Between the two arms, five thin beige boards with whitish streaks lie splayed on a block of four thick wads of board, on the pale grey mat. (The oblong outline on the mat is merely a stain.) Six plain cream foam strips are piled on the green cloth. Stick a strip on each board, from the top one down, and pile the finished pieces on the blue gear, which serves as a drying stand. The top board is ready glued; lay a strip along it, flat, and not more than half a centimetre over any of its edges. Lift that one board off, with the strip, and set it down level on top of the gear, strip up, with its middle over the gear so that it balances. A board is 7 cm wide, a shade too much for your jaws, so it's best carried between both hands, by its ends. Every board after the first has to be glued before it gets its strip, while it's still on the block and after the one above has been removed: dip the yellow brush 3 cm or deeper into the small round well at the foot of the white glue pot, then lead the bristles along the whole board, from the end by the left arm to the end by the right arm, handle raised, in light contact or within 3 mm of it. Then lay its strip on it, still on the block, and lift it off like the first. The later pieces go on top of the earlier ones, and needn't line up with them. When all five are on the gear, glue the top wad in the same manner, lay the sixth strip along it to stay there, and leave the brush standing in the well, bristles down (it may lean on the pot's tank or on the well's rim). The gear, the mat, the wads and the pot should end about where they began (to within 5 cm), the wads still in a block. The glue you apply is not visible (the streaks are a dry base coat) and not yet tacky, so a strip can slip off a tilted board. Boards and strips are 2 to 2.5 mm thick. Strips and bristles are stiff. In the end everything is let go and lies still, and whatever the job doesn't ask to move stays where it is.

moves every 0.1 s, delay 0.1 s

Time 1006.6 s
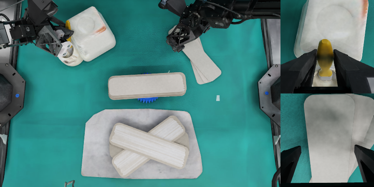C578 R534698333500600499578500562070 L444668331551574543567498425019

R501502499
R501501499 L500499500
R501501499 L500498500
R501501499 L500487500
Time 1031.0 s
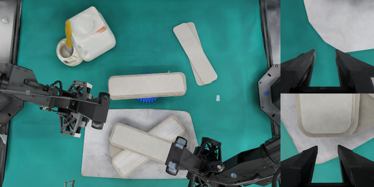C578 R534691235486599506535499594025 L457690268521598495476500403025

L517501479500507503500
L519501482500506502500
L519501483500506502500
L514497486500504500500
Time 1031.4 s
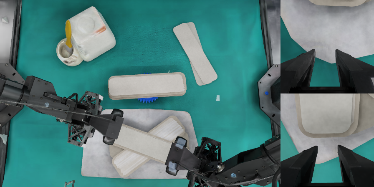C578 R534691235486599506534499594025 L461693263512599495468499405025

L514496489499502498500
L515496491499501497500
L516496492499500497500
L515496492499501496500
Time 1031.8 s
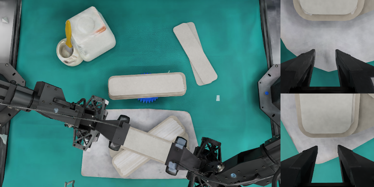C578 R534691235486599506534499594025 L464694261511599495467499406025

L514495493499501496500
L515494493498500496500
L516495492498500496500
L513494493498500496500
